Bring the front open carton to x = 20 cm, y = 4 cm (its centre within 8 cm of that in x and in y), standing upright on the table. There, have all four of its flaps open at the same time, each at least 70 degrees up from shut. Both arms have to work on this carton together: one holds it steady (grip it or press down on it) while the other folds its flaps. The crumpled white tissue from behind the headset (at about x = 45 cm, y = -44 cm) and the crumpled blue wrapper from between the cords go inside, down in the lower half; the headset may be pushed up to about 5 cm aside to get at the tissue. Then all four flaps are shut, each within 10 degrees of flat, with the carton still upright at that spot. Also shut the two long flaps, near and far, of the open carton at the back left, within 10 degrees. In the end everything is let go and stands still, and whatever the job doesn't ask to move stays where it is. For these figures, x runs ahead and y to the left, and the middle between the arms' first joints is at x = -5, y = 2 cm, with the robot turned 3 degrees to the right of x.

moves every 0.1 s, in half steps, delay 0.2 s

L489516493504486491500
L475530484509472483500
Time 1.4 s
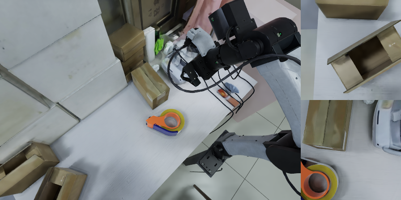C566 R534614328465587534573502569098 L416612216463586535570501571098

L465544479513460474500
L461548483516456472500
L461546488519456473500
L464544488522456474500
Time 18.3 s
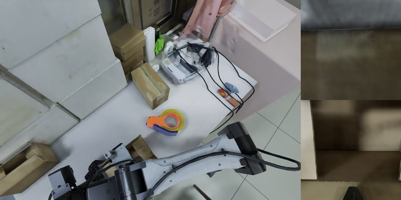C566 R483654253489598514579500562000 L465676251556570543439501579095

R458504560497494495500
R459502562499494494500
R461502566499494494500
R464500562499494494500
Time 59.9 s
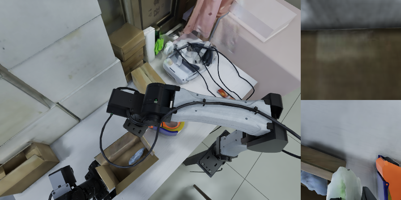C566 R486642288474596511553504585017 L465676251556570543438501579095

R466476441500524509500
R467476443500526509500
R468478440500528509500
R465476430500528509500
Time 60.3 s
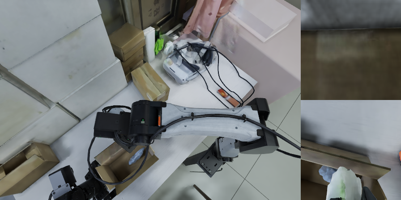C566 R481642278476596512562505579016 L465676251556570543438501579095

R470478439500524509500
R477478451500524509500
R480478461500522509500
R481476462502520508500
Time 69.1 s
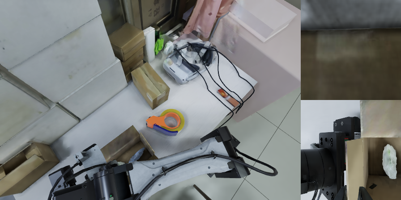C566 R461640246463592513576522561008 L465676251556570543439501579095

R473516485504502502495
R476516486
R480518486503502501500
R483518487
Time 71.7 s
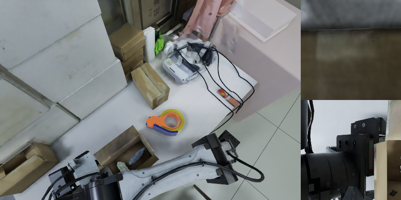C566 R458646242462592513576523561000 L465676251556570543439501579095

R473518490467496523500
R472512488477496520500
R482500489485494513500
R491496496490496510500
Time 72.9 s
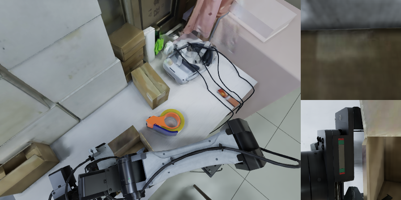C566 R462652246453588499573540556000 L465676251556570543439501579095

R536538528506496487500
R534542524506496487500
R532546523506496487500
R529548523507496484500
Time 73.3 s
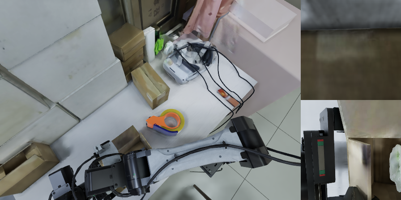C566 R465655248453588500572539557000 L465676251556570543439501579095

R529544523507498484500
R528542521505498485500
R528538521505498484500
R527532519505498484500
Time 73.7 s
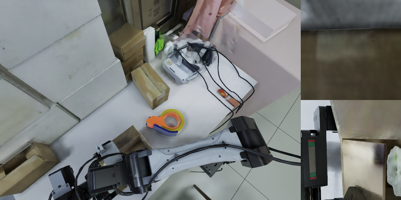C566 R465657249453588500572539558000 L465676251556570543439501579095

R545496534509498479500
R563464547513498474500
R581450562520500466500
R589442567524500466500
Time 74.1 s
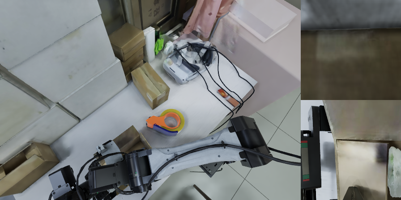C566 R468657251458591502574534559000 L465676251556570543439501579095

R576454558523498471500
R582464559523496468500
R584468563524496466500
R574468557522498469500
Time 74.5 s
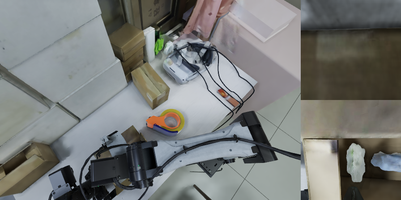C566 R476650258468594510577520560000 L465676251556570543439501579095

R577470559517498477500
R585476564512498484500
R585480564508498486500
R588486565506496490500
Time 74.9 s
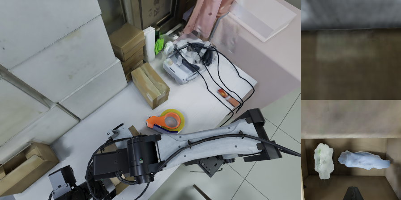C566 R486646266479596519579505561000 L465676251556570543439501579095

R583494561504496491500
R581502558502494492500
R552526535501494493500
R526550513501494493500
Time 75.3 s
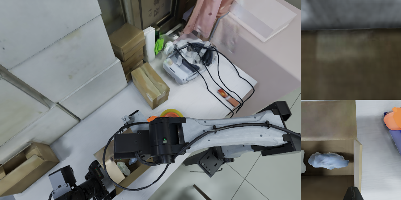C566 R498643277481596522580502560000 L465676251556570543439501579095

R509562500499494494500
R499556498498494497500
R490530494
R485512490
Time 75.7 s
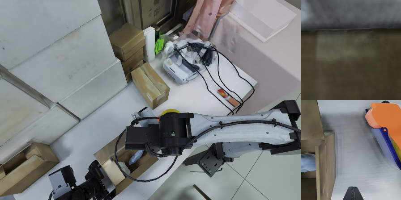C566 R502650279484596522580499561000 L465676251556570543439501579095

R476504479
R469502469
R463502468
R468506472
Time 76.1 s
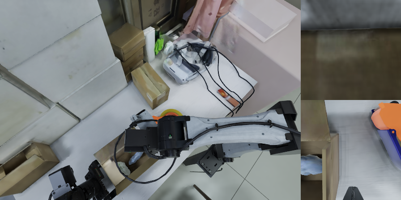C566 R499652276482596522578500563000 L465676251556570543439501579095

R476512477
R476518479
R476522479
R476526482
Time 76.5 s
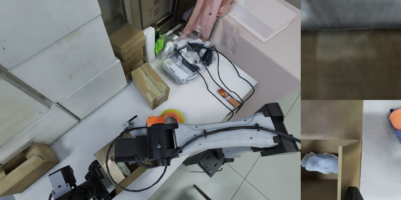C566 R494652273482596521577500563000 L465676251556570543439501579095

R477528483
R479530487
R483532491
R489538493
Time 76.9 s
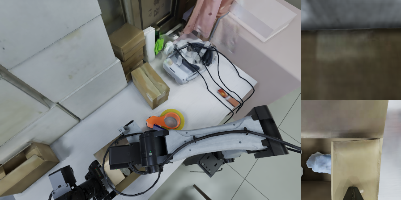C566 R491656269483596521578500563000 L465676251556570543439501579095

R496536498
R503532498501502493500
R504522500501502493500
R507516501501500493500
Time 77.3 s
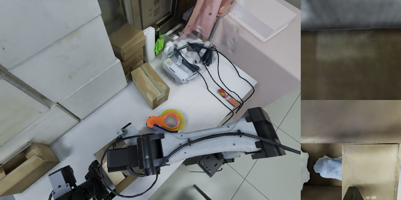C566 R488659268481596521578502563000 L465676251556570543439501579095

R495480475503500494500
R482446448504500495500
R468414428506500499500
R474404425505502497500
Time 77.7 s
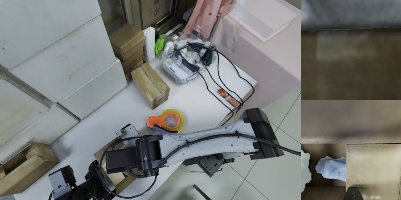C566 R486656265480596521577502563000 L465676251556570543439501579095

R502444462506506490500
R521486493507508484500
R534518515509508479500
R527520515506506483500
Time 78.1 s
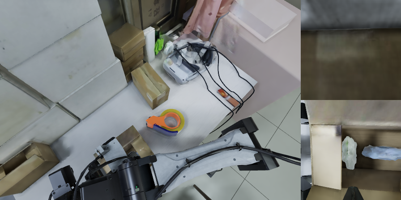C566 R479641253473594520576508564000 L465676251556570543439501579095

R517518513504504486500
R511514512504502491500
R508512507504502491500
R505510504503500494500
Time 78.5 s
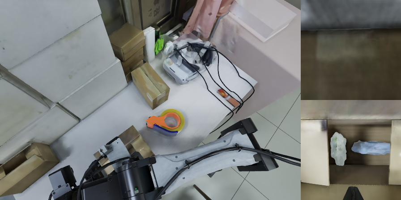C566 R481642254478595523578503563000 L465676251556570543439501579095

R502506503
hold
R499496503
R498496501
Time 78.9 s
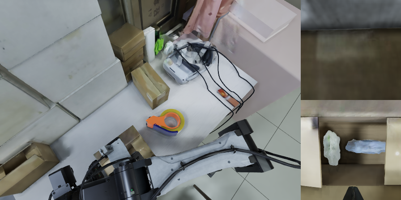C566 R482644255482595524578499563000 L465676251556570543439501579095

R498496501
R498496501
R498496501
R498496501
R499496498
R499496498
R499496498
R518502476496500500500
R537506451495500498500
R544510448494500497500
R555512434491502496500
R561514433488504495500
R558514440487506494500
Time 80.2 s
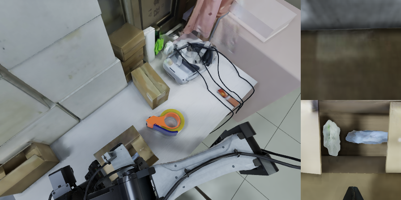C566 R486645249482596524577498564000 L465676251556570543439501579095

R541526458490506494500
R523538480491506496500
R517550493494506497500
R509552492493504499500
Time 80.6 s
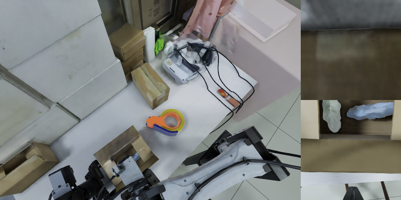C566 R492648243484596522577498564000 L465676251556570543439501579095

R490524506492504502500
R473496522490502503500
R462482538490502503500
R455482546492500502500
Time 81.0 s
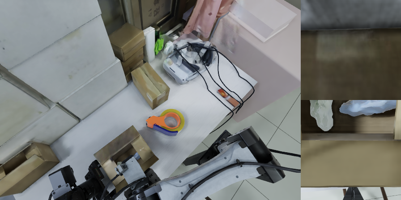C566 R492654244486597522578497562000 L465676251556570543439501579095

R459498542495496498500
R462518535494494494500
R470540524494492490500
R472552523495494491500
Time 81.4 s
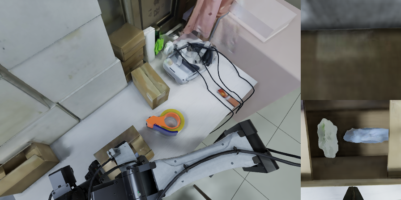C566 R485651253484597520579501561000 L465676251556570543439501579095

R477560516494496494500
R483564507493496495500
R492556498492496493500
R496542493493496495500
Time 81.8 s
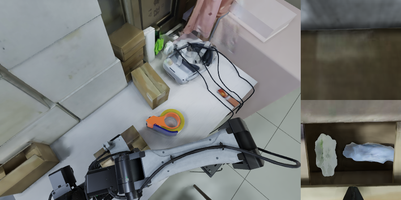C566 R481656258485597519579500561000 L465676251556570543439501579095

R499528489493496495500
R503524489494498494500
R485500513486498496500
R464476539477496499500
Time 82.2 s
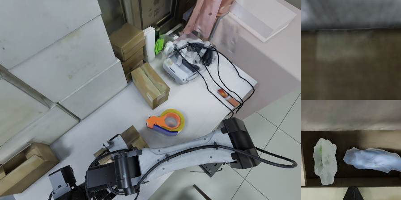C566 R480659259485597519578500562000 L465676251556570543439501579095

R443454562471496502500
R440438569468494504500
R448460555470490501500
R460490543472486495500
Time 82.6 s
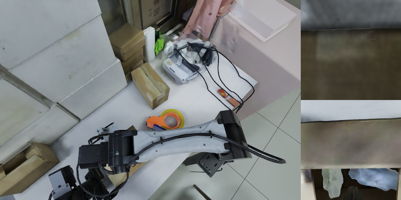C566 R471651270481598509580510559000 L465676251556570543439501579095

R466514538473486492500
R464520539474486494500
R477528520480490497500
R490538499486490499500
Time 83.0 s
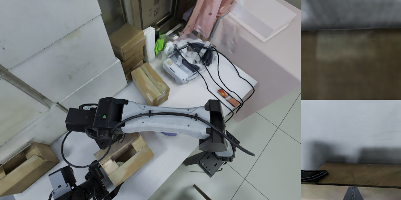C566 R464649279480598499579517559000 L465676251556570543439501579095

R501548481490492499500
R500554475491492500500
R505524465494494506500
R514496451496496509500
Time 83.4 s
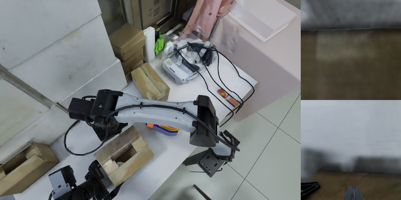C566 R464659283486599493579516559000 L465676251556570543439501579095

R511466450495496512500
R510450453494496510500
R515456453493498504500
R523462455494500501500
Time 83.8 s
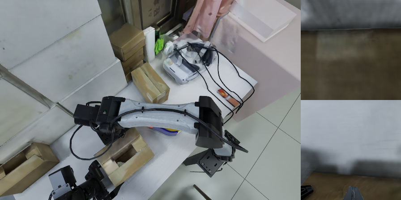C566 R464659280482598494577518561000 L466676250556570543439501579095

R536460443494500501500
R547460429494500501500
R553474426499500498500
R550490435507504496500
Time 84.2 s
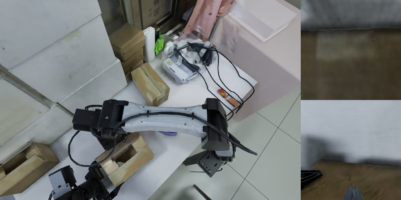C566 R467655274481598493576519562000 L466676250556570543439501579095

R540512450519506494500
R532524463530508492500
R522534478534508495500
R516538488536508495500
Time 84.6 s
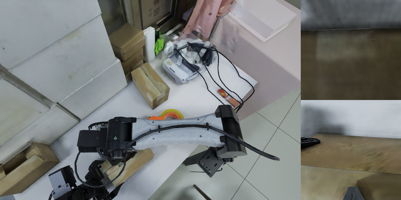C566 R474656264486599500576511564000 L466676250556570543439501579095

R511530499527510499500
R505518504516508500500
R506518503508508498500
R509518504504506495500
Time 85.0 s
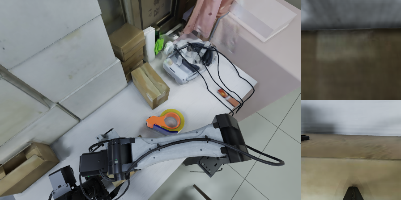C566 R476659262486598514577502564000 L466676250556570543439501579095

R522482494509504500500
R536448486513504502500
R546412481517502509500
R554378481518502515500
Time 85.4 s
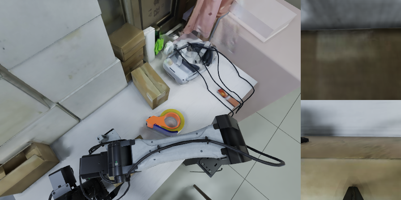C566 R476658262486598517578500563000 L466676250556570543439501579095

R552354486522504522500
R552352494525504525500
R543400503521506516500
R534444511513506506500
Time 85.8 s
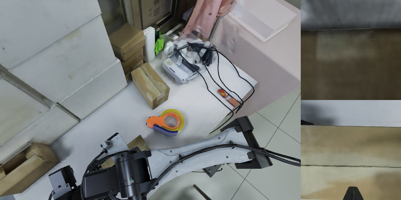C566 R482641257477594525577501564000 L466676250556570543439501579095

R521476516508506502500
R512484509504504502500
R508484507
R507484505
